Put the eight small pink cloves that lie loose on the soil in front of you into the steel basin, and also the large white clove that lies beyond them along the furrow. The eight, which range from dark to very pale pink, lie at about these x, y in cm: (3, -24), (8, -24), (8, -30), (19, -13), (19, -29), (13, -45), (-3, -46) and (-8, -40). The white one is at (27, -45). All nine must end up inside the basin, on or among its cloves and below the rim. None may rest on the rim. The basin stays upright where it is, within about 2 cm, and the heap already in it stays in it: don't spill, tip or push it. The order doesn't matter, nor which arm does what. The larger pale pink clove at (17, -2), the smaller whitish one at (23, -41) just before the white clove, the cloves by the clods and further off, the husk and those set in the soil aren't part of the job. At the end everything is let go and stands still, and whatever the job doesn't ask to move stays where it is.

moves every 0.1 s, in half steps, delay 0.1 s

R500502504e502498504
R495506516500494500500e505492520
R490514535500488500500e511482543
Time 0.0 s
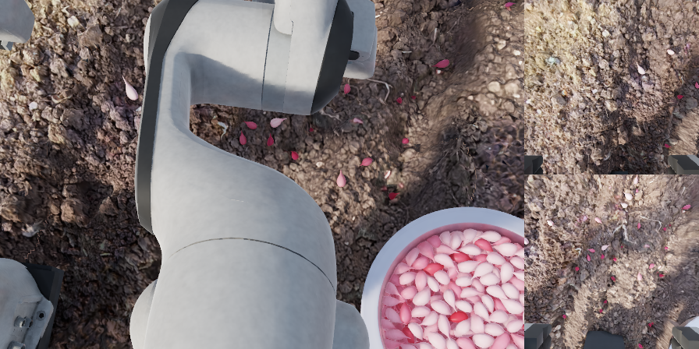C575 R508686334500600499599500487078e493600222 L404689347500600498599500486078e388600235

R480526559500478500500e517472575
R471542584500470500500e521464609
R462560604498462500500e523460644
R453578621496456500500e522464674
R442598633496452500500e516472699
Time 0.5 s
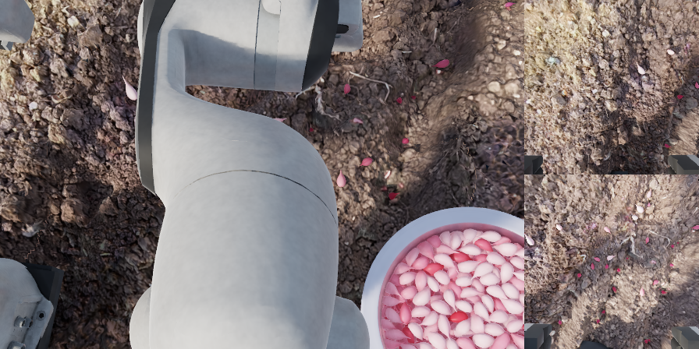C575 R504691346500600501600499504078e495596236 L404689347500600498599500486078e388600235

R432618638496448500500e509486717
R422638637496446500500e498506728
R412656631496444500500e488526734
R406672623496444500500e476548731
R401684610496444502500e466568724
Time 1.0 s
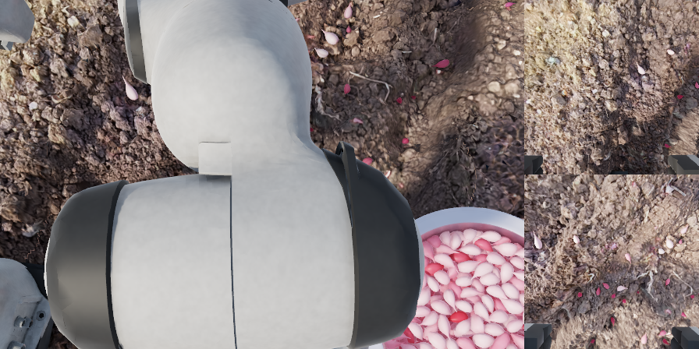C575 R489713367501600501593499537078e495597269 L404689347500600498599500486078e388600235

R402692594498444500500e455586710
R407696579498446500500e448600691
R416692561500450500500e444608669
R425680546500454500500e443612645
R436664532502460500500e447608619
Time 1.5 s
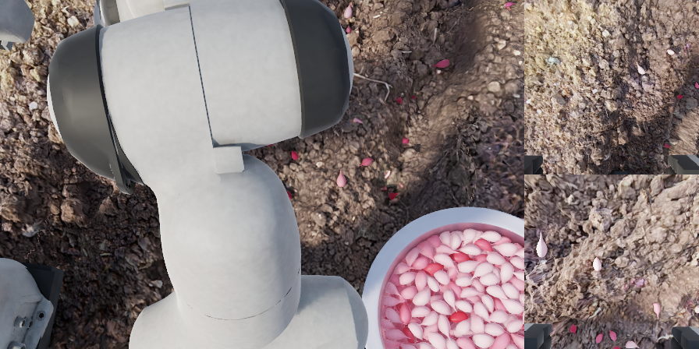C575 R470746378500600499576501565078e488610300 L404689347500600498599500486078e388600235

R449640523502466500500e452596593
R461612518502474498500e460580570
R477576517502482498500e471558546
R489544515504488498500e480536527
R499520516504494498500
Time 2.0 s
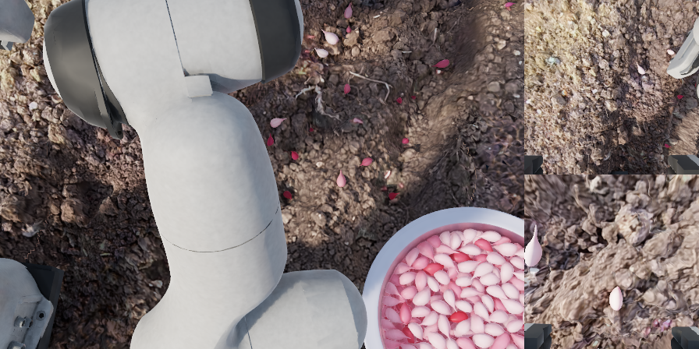C575 R462766379500600498565502576078e481623313 L404689347500600498599500486078e388600235

R503508512504496498500
R503504510
R504506506
R504506504
R502508502
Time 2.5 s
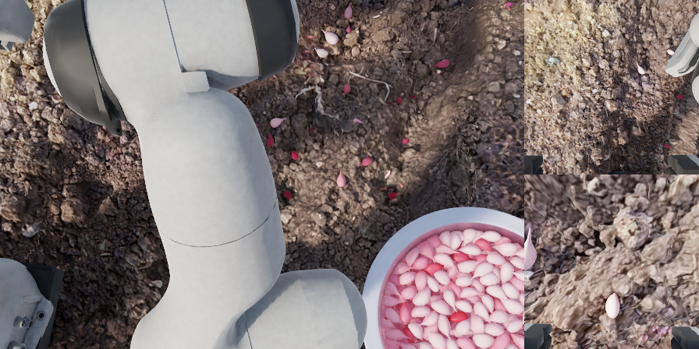C575 R462766380500600499564501577078e481624314 L404689347500600498599500486078e388600235

R502508502
R500506500
hold
hold
hold
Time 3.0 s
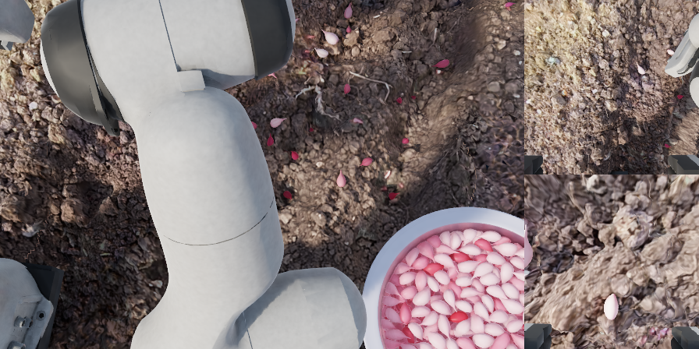C575 R463767380500600500563500577078e480625315 L404689347500600498599500486078e388600235

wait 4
R500520504492502508495
R499540510485502513495
R499540510485504513494
R500548506481504517494
R494546502479504517495
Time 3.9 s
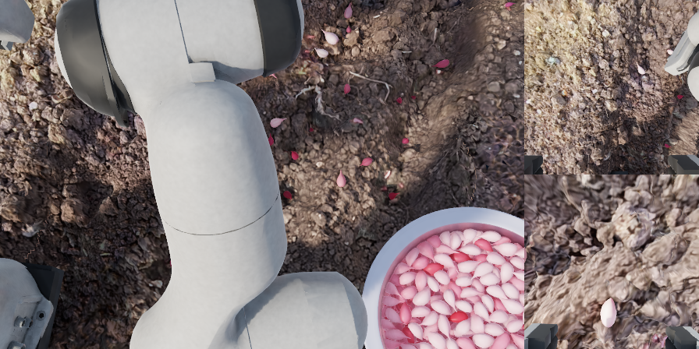C575 R464772381497600496564505577060e483629318 L404689347500600498599500486078e388600235

R488542497479504517494
R488530499483504515494
R486522499487504511494
R486516499492502508494
R486512497494502506494
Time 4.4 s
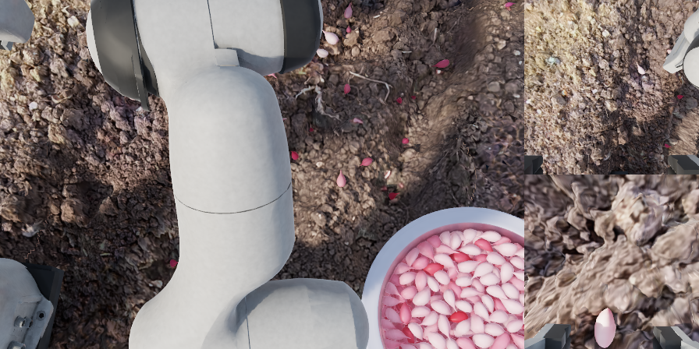C575 R464778381492599489564514576048e487634323 L404689347500600498599500486078e388600235

R486510495494502506494
R488508495494502506494
R490508497496502506495
R492508498496502506500
R492508496496502506496
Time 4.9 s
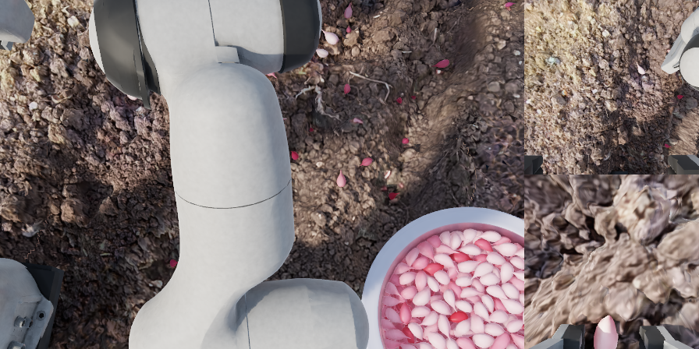C575 R464780381491599488564514576036e487636324 L404689347500600498599500486078e388600235

R492510494496502506500
R495512490496502506500
R495506490496502506506e510508507
R495506490496502506500
R495506490496502506500
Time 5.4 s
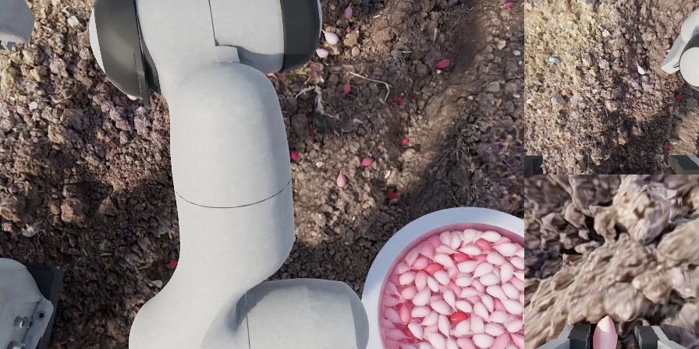C575 R464780381491599488564515576030e487636324 L404689347500600498599500486078e388600235

R493506488496502506500
R493506488496502506500
R493506488496502504500
R493504488
R493504490
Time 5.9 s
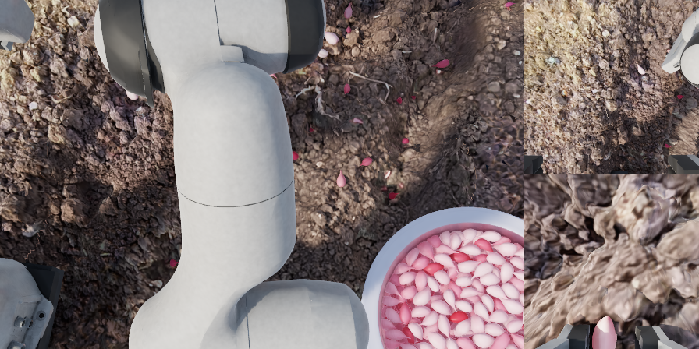C575 R464780381489599488564516575030e488636324 L404689347500600498599500486078e388600235

R493504490
R493504490
R493504490
R493504490
R493504490
R493504490498500500495
R493504490498500500495
R493504490498500500494
R500506496500500500494
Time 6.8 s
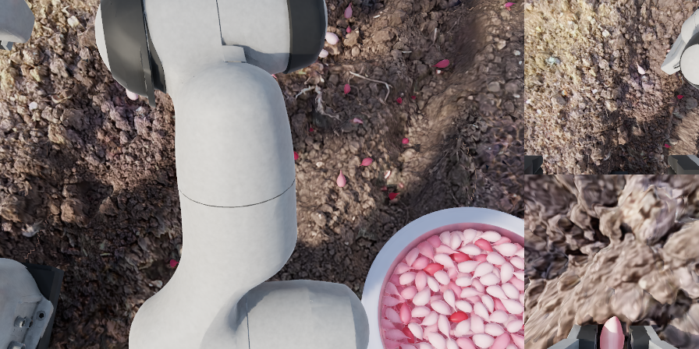C575 R463780380489598487564517575020e488636324 L404689347500600498599500486078e388600235

R500506496500500500495
R500506496500500500494
R504504498500500500495
R504504498500500500495
R504506498500500498495
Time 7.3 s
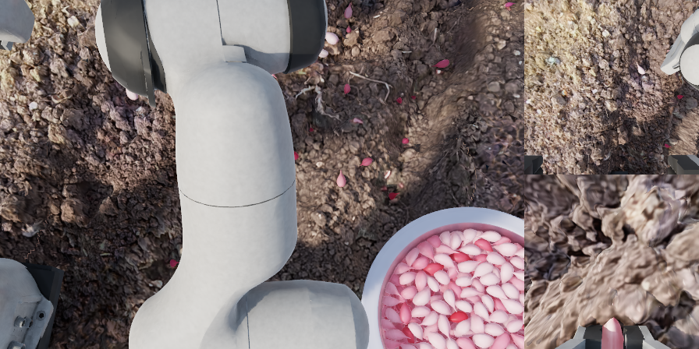C575 R462780380488598487564518575013e488636324 L404689347500600498599500486078e388600235

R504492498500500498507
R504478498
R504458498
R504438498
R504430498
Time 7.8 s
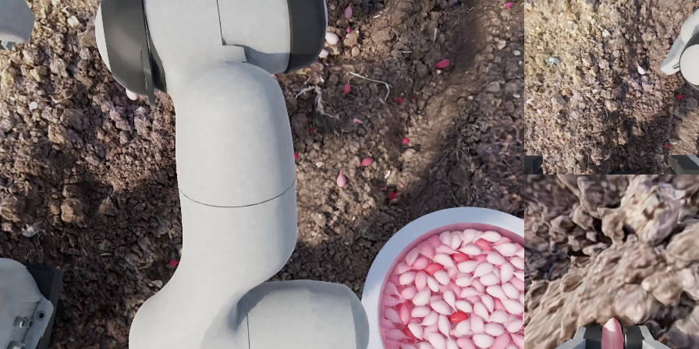C575 R462780380488598486564518575013e488635323 L404689347500600498599500486078e388600235

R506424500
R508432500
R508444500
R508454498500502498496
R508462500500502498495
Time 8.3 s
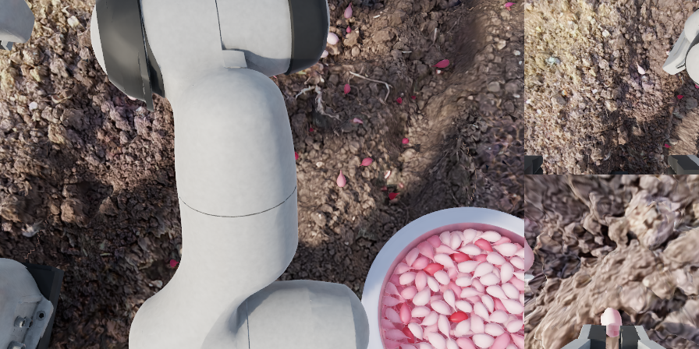C575 R462775379488598486563518575000e488632322 L404689347500600498599500486078e388600235

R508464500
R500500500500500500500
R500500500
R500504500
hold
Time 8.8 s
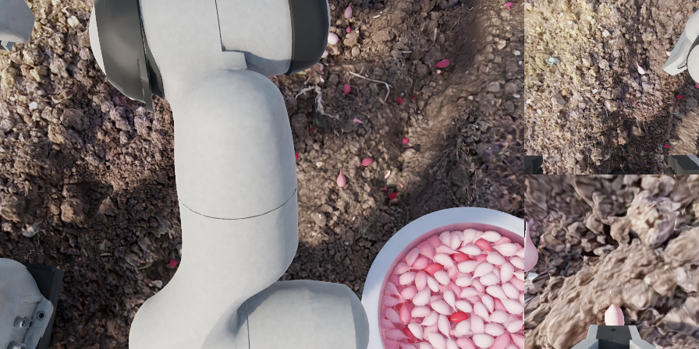C575 R462775379488598486563518575000e488631321 L404689347500600498599500486078e388600235

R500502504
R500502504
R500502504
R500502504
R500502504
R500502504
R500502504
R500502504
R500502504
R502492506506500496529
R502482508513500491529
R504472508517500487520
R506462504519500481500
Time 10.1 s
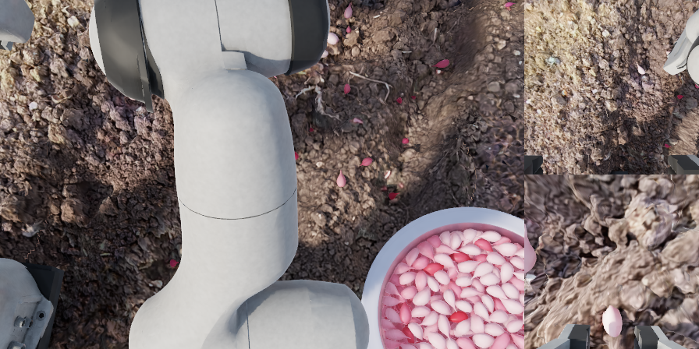C575 R462774381489599489564515575030e487631320 L404689347500600498599500486078e388600235

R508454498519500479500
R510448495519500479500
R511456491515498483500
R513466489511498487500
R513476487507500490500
